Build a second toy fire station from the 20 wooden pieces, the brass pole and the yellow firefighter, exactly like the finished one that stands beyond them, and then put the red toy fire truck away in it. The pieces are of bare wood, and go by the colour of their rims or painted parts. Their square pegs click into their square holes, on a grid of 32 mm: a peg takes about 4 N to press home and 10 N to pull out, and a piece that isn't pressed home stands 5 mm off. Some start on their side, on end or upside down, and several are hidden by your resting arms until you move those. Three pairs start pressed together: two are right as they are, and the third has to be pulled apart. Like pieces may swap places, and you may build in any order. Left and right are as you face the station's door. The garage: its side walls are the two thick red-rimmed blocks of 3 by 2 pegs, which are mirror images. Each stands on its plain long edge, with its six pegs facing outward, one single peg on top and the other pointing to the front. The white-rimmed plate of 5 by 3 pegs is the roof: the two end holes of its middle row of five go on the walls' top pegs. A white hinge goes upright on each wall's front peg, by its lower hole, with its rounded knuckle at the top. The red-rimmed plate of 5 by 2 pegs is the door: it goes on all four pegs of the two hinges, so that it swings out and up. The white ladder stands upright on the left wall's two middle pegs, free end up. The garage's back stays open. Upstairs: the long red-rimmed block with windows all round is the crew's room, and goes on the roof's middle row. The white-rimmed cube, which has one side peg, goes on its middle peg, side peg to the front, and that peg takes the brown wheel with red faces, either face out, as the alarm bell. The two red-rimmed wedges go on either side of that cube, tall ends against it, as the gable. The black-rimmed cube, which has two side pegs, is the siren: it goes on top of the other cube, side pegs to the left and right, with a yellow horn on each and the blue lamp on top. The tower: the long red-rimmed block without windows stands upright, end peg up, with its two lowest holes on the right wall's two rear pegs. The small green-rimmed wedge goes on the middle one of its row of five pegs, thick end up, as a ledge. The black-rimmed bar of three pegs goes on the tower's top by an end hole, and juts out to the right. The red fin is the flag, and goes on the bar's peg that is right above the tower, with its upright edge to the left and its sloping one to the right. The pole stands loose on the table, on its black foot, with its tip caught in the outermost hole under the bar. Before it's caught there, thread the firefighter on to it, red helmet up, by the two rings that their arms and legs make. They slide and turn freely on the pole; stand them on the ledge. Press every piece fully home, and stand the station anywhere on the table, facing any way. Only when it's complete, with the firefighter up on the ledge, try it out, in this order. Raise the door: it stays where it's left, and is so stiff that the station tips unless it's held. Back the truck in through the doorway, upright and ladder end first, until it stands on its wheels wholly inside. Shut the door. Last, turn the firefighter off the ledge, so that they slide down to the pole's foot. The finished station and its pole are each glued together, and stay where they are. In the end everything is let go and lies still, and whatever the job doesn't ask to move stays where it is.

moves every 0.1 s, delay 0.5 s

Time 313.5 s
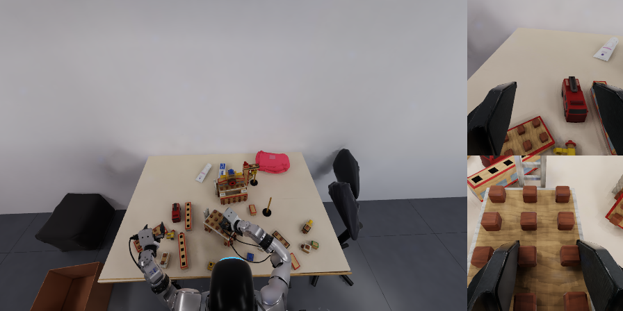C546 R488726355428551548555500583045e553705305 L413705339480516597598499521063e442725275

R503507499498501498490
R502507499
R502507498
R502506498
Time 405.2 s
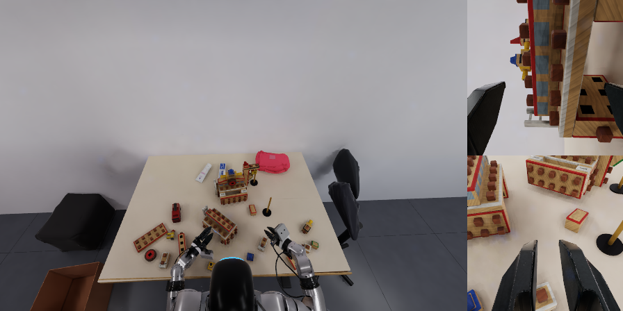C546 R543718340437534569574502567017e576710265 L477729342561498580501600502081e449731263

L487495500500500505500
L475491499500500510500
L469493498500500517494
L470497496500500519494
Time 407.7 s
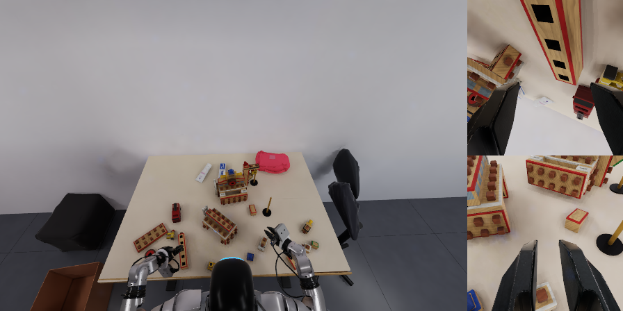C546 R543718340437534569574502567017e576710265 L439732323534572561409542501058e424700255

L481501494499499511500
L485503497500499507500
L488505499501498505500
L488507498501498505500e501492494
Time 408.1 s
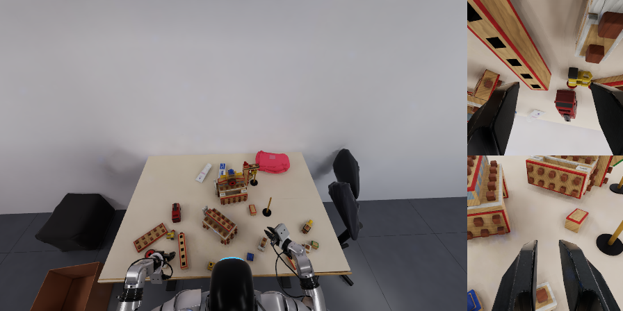C546 R543718340437534569574502567017e576710265 L429733315516584552401516505058e423695252

L490507497500498505500e500490495
L490505499501499505500
L491504502502499504500
L490506500501498504500
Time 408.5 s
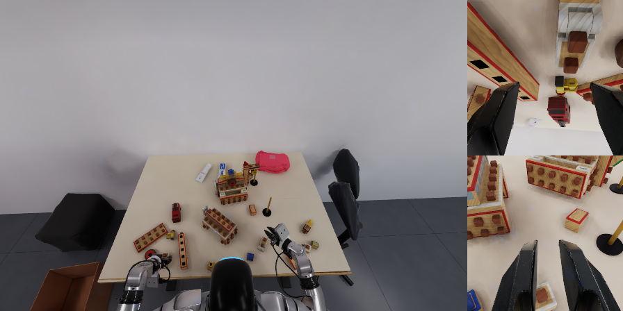C546 R543718340437534569574502567017e576710265 L426735312509586549400507507058e424694250

L490504499500498503500
L491501499501498503500e500494499
L491499500501498503500e500493499
L491498502501498503500
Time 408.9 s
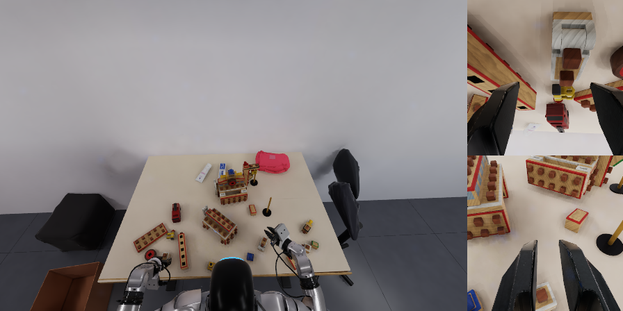C546 R543718340437534569574502567017e576710265 L425738311507587549400505507058e424692249

L493496504502498502500
L492497502501498502500
L491498502501498502500
L491498502501498502500
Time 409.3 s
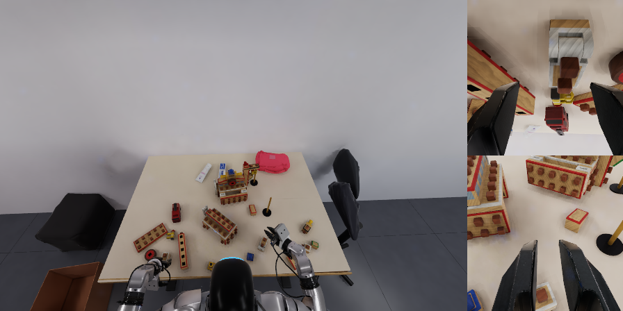C546 R543718340437534569574502567017e576710265 L425740310506587548400503507058e424692248

L491498502501498503500
L491498502501498503500
L491498502501497503500
L491498501501497503500
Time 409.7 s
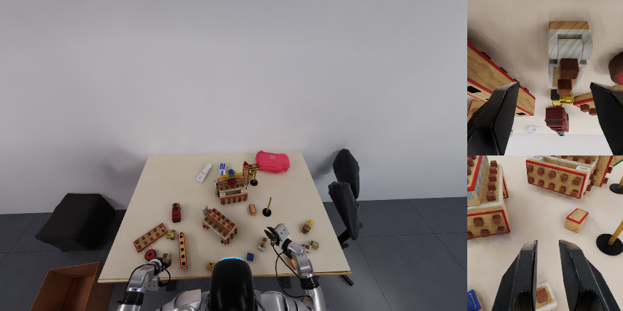C546 R543718340437534569574502567017e576710265 L425740310506587548400503508058e424691248

L491498501501498503500
L492498501
L492498501501498502500
L492498501501498502500
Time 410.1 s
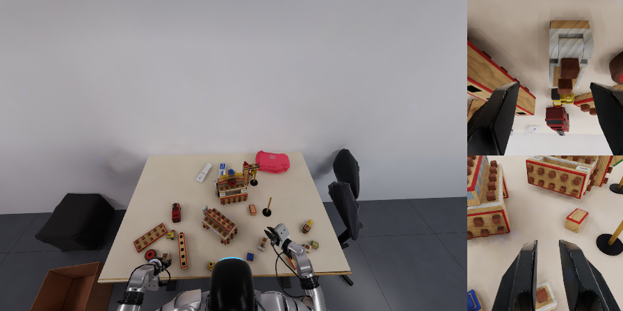C546 R543718340437534569574502567017e576710265 L425740310507587549400503508058e424691248

L492498501501498502500
L491505506501497502500
L490510509501497503500
L490510508500497503500
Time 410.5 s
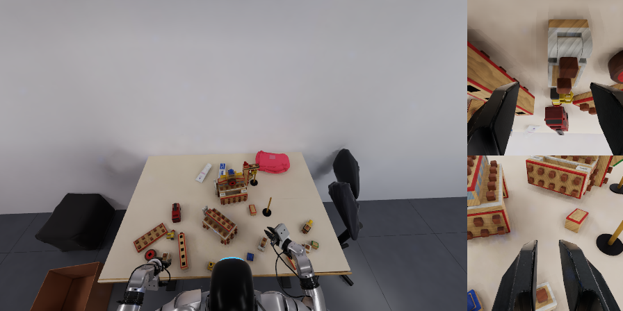C546 R543718340437534569574502567017e576710265 L425740311506587549400503507058e424691248

L489510506500497503500e497492508
L489509506500497503500e497490508
L490509507501497502500
L491505506502497502500
L491505505501498503500
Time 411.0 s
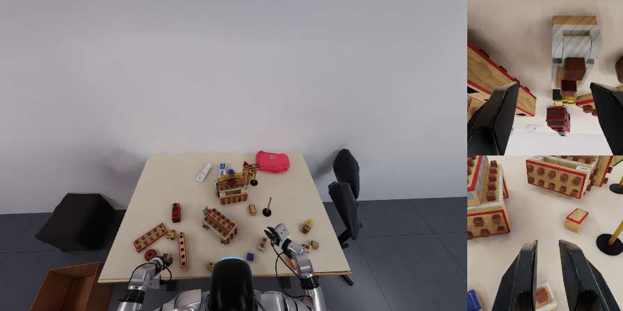C546 R543718340437534569574502567017e576710265 L425742313507587550400504508058e424692250

L490504505501498503500
L490505506501498503500e498492508
L489505505501498503500e498490508
L491504505501498503500
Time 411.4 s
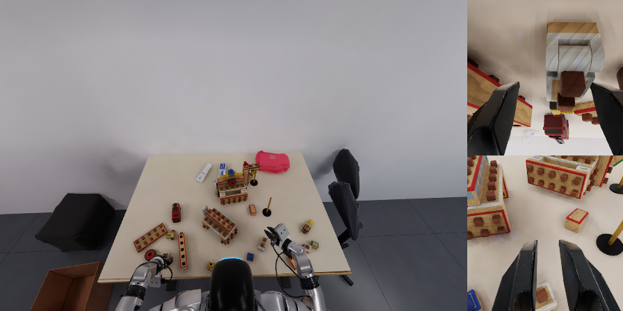C546 R543718340437534569574502567017e576710265 L425745314506587549400503507058e423690252

L491502504501497502500
L492499503501498503500
L491498502501498503500
L491498502501498503500
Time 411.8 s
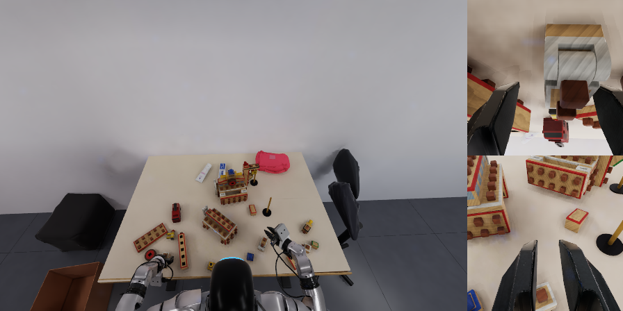C546 R543718340437534569574502567017e576710265 L425747315506587549400503507058e422690254

L491497503501498503500
L491497503501498502500
L492497503501499502500
L492497503501499503500
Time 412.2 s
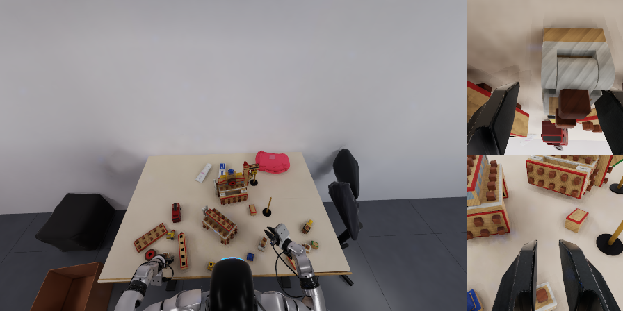C546 R543718340437534569574502567017e576710265 L424749316506587549400503506058e422688256

L492497503502499503500
L491498503502498503500
L491497503501498503500
L491498503501499503500
L491498502501499503500
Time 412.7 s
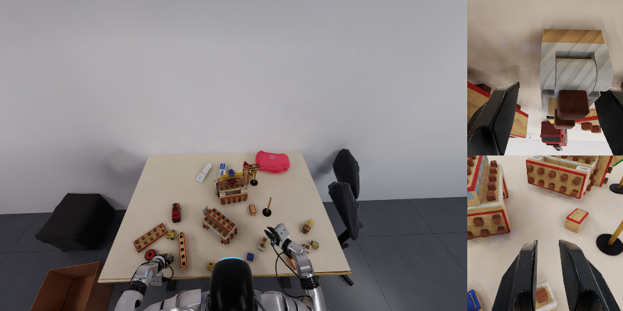C546 R543718340437534569574502567017e576710265 L424749316506587549400503506058e422688256

L489497503501499503500
L487496504501499503500
L487496504501498503500
L488496504502498503500
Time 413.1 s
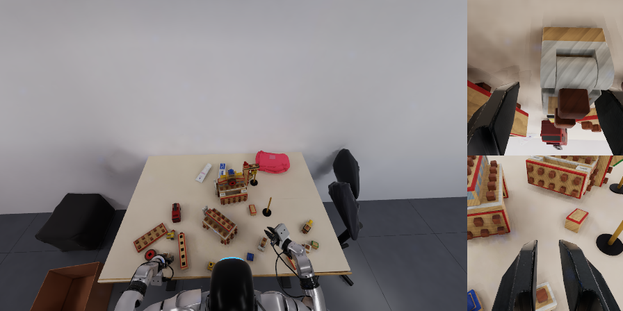C546 R543718340437534569574502567017e576710265 L424749316506587549400503506058e422688256

L490497503501499503460
L491497503501499503460
L490497503501499504460
L491497503501499504469
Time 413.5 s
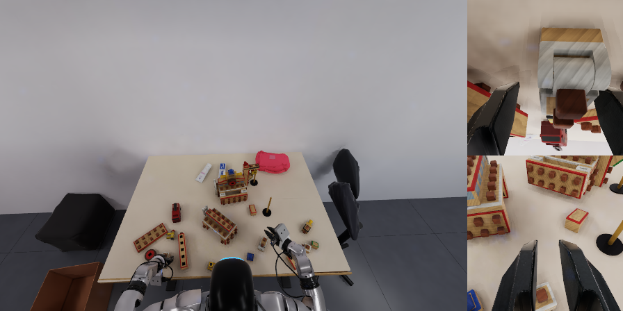C546 R543718340437534569574502567017e576710265 L424749316506587549400504506058e422688256

L491497503501499504469
L491497503502499504469
L490494503502499503490
L491491503502499503490
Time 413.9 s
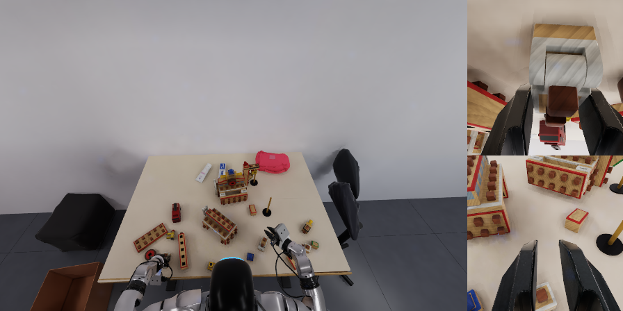C546 R543718340437534569574502567017e576710265 L423749316506587549400504506032e422688256

L491486503501499503490e500489500
L492483504501499503490e500488500
L494479505502499502490
L494476507503499502490
L494482505503499502490
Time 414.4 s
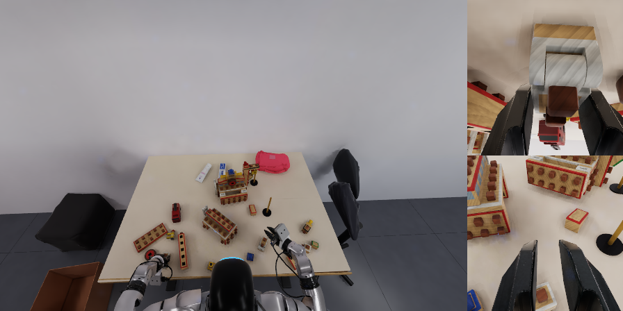C546 R543718340437534569574502567017e576710265 L423748316506587549400504505032e422688256

L493489505503498502490
L493494504502498502490
L492496503502498502490
L492496503502498503490
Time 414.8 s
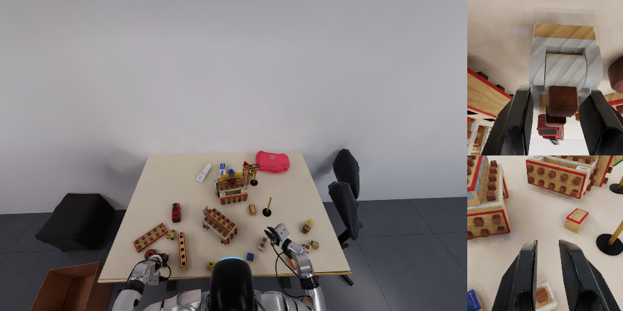C546 R543718340437534569574502567017e576710265 L422744316505588548400502506032e422685256

L492496504502498503490
L492496504502498503490
L492496503502498502490
L492496503502499502490
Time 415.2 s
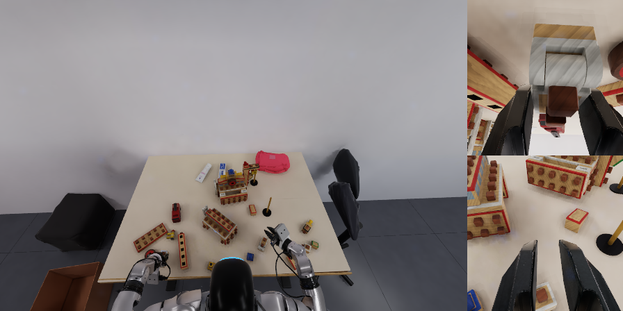C546 R543718340437534569574502567017e576710265 L423741316505587548400503506032e422684255

L492496503502499502490
L491497503501498503490
L491497503502498503490
L491497503502498503490
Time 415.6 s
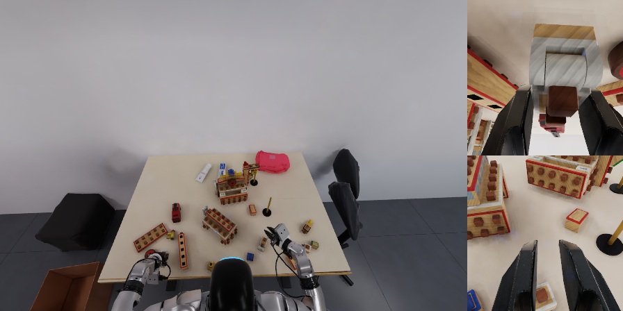C546 R543718340437534569574502567017e576710265 L423741316505587549400503506032e422684255

L491497503502498503490
L491497503501498503490
L491497503501498503490
L491497503501498503490
L492497503501499502490
L492497503502499502490
R489495504501500502514 L496482505503497499490
R478489508501500503514 L500468507504495496490
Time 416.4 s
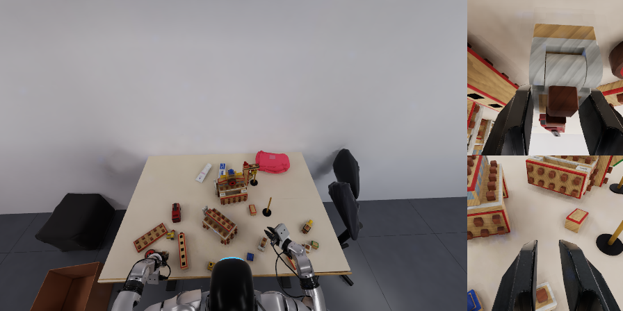C546 R543718340437534569574502567017e576711266 L423741316505587549400503506032e422684255

R475489506500499504508 L501466507504495495490
R470498503498497504519 L503471509505494493490
R464504503499496504519 L504476509506493491490
R457505503499495504510 L507476511506492489490
R469505501499496502500 L502482509505493493490
R468506497499495501505 L502485509505493492490
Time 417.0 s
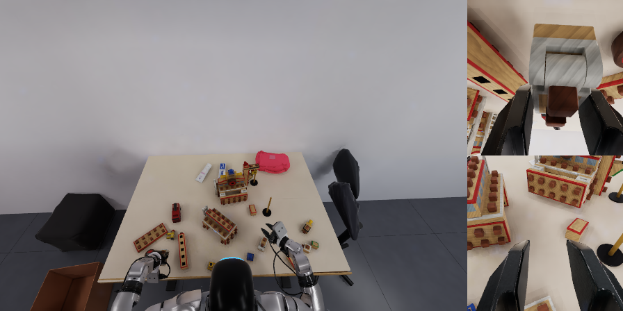C546 R540715342437532571575500567029e576711268 L424738317507587549400506505032e422684254

R464505495500495501505 L502485510505492491490
R456504495501494501500 L504483512506491489490
R469504495501495500500 L500486510505493492490
R469509495501495499500 L501486511505493492490
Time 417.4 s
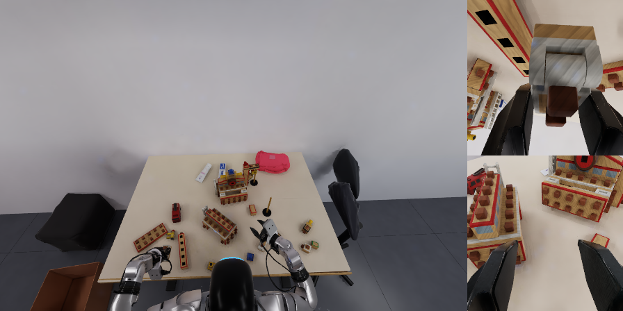C546 R527714344433528568572503570048e572714275 L428729319516583554402519500032e423684254

R466511497502495498500 L500486511505491490490
R458511497503494498500 L503485513506490488490
R463515502503495498500 L503484514506488485490
R468520507501497498500 L504484515506487483490
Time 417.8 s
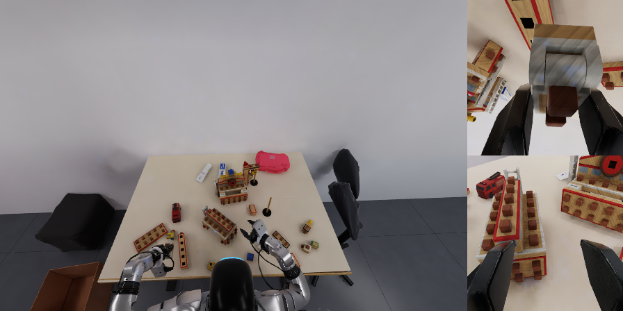C546 R515714343428526565568504574052e568718280 L432725321522579558405530495032e423684254

R480515507 L503483516506485480490
R490507503 L502484516505485480490
R496502500 L499485516505484480490
R496499499 L498486515504484480490
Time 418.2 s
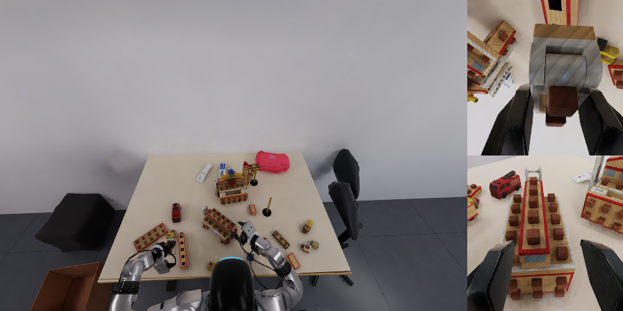C546 R505717342425526561564502577052e564720283 L434722324527574562409541491032e422684254

R496499499 L497487515503484480490
R496498499 L496489514502485480490
R496498499 L495490514501485480490
R497498499 L494491514501485480490
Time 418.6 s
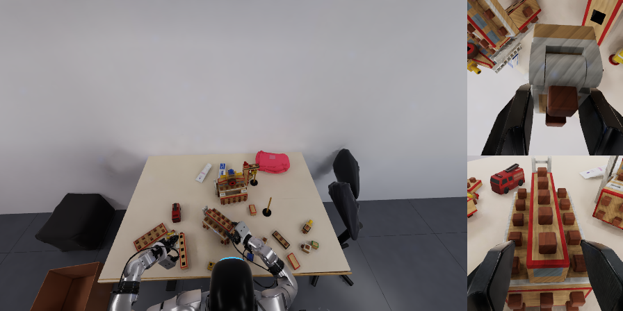C546 R498722343425527560562500578052e559722286 L438717328534564570422561482032e422685254

R496498499 L493494513500485480490
R496498499 L493495512499485481490
R496498499 L493497511498486481490
R497498499 L493498511497486481490
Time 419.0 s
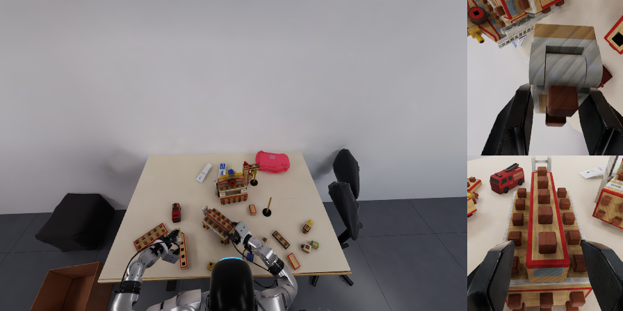C546 R498723344425528560562500578052e559722286 L439714333536552577446580472032e422686254

R497498499 L493500510496487480490
R497498499 L493501510496486480490
R497498499 L493503509495487480490
R497498499 L492505509494487481490
